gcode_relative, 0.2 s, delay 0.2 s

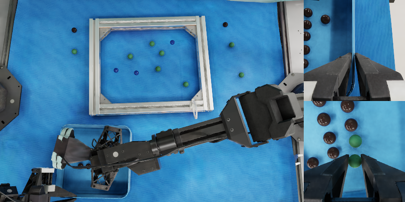R -153 113 33, 2 17 -99, 99 -17 -1, 14. L -258 193 62, 0 -73 -68, -100 0 0, 3. Camera -159 11 791, 21 -3 -98, 2 -100 3

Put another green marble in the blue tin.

T1 G91 G1 X-0.2 Y0.1 Z1.1 A0.0 B0.0 C0.0 S0.0
T2 G91 G1 X0.0 Y0.0 Z0.0 A0.0 B0.0 C0.0 S0.0
